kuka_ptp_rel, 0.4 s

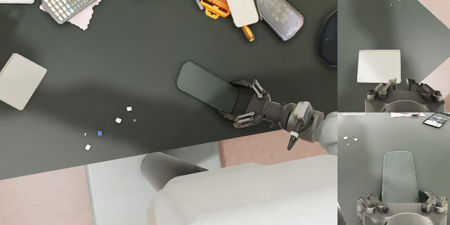R joints -10 14 -103 118 40 12 21, 211 -151 6, 42 57 -70, 81 -59 0, 89. L joints 130 24 -49 -85 -2 -36 39, 301 441 49, -21 -27 -94, -78 62 0, 25. Camera 172 188 859, 2 -20 -98, -15 -97 20

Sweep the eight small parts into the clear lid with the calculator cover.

R: PTP_REL {A1 0.23, A2 -0.85, A3 0.13, A4 0.55, A5 -0.22, A6 -0.26, A7 -0.56}
L: PTP_REL {A1 0.94, A2 0.18, A3 -0.32, A4 -0.45, A5 0.35, A6 1.02, A7 -0.73}
L: GRIP(23.7)
